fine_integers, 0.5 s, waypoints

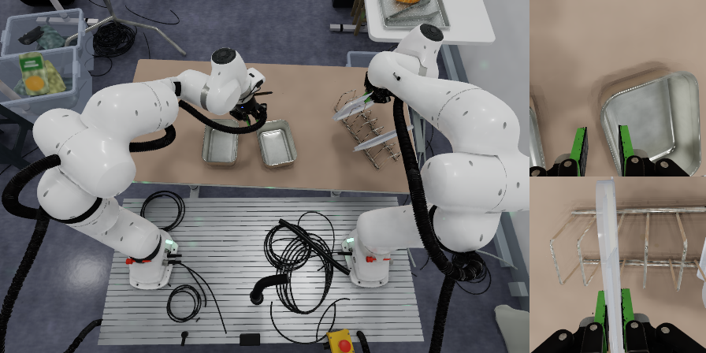R 495 -397 162, 13 17 -98, -89 -42 -19, 14. L 428 24 104, -1 -22 -98, -3 -98 22, 32. Camera -206 -5 1080, 39 -1 -92, -1 -100 1
49513,-39710,16201,-24814,15510,-354,1398,42815,2438,10355,29238,-519,-45,3194

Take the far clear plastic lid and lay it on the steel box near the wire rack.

50596,-38593,20507,-25287,15820,-952,27,42777,2552,10728,29235,-540,-79,3197
